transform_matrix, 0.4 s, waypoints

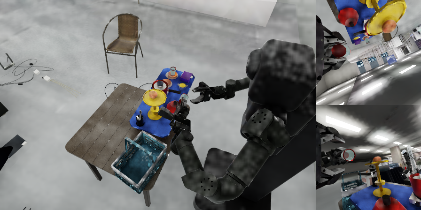R 355 -89 334, 71 68 17, -1 25 -97, 70. L 399 8 361, 28 -95 -13, -36 -23 90, 38. Camera 228 750 1192, 26 -60 -75, -92 -39 0
right matrix: 0.704 -0.010 0.710 0.355 -0.686 0.248 0.684 -0.089 -0.183 -0.969 0.168 0.334; gripper: 0.070
left matrix: 0.888 -0.363 0.282 0.399 0.209 -0.227 -0.951 0.008 0.409 0.904 -0.125 0.361; gripper: 0.038

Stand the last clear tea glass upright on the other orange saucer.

right matrix: 0.704 -0.007 0.710 0.401 -0.687 0.246 0.684 -0.047 -0.179 -0.969 0.168 0.347; gripper: 0.071
left matrix: 0.888 -0.362 0.283 0.399 0.210 -0.227 -0.951 0.008 0.408 0.904 -0.126 0.361; gripper: 0.000
